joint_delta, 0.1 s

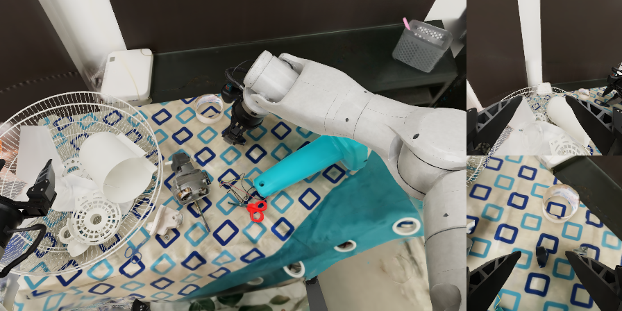R joints -11 -60 -5 -63 67 53 19, 567 -121 50, 24 25 -94, 71 -71 0, 82. L joints 93 -79 -122 -128 0 50 -48, 456 302 255, 93 -27 -27, -28 -96 0, 82. Camera 104 12 778, 47 -12 -87, -25 -97 0

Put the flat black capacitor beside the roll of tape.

R467499519497526503439469
